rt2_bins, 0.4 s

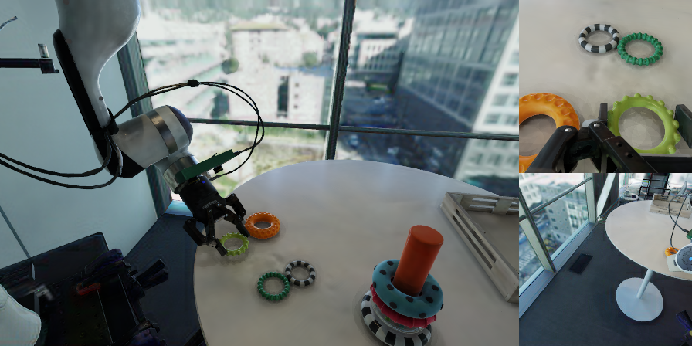R 421 -68 31, 16 -80 -58, -98 -19 -2, 65. Camera 203 -437 432, 54 70 -47, 79 -61 0

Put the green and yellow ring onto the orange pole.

0 155 71 171 113 128 110 113
